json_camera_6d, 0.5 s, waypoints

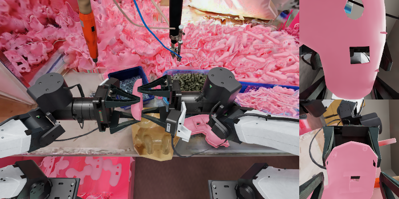R -15 8 481, -100 1 0, -1 -76 -65, 80. L -36 25 463, 100 1 0, 1 -77 -64, 61. Camera 648, -1 -57 -82
{"right": {"position": [-0.015, 0.008, 0.481], "rotation": [0.008, 0.651, -0.759, -0.006, -0.759, -0.651], "gripper": 0.080}, "left": {"position": [-0.036, 0.025, 0.463], "rotation": [0.009, -0.637, 0.771, 0.011, -0.771, -0.637], "gripper": 0.061}}

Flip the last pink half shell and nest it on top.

{"right": {"position": [-0.017, 0.006, 0.485], "rotation": [-0.006, 0.653, -0.757, 0.000, -0.757, -0.653], "gripper": 0.059}, "left": {"position": [-0.036, 0.025, 0.463], "rotation": [0.010, -0.638, 0.770, 0.010, -0.770, -0.638], "gripper": 0.056}}
